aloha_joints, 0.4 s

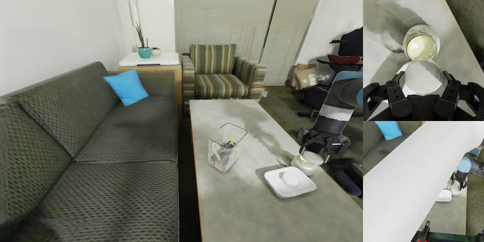R joints -207 -7 60 -129 -88 19, 687 -192 109, -19 14 -97, -73 -69 4, 60. Camera 385 371 529, 82 -14 -55, -17 -98 -1
[-3.617, -0.129, 1.047, -2.257, -1.532, 0.338, 0.71]

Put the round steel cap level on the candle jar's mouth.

[-3.620, -0.117, 1.022, -2.242, -1.533, 0.334, 0.24]
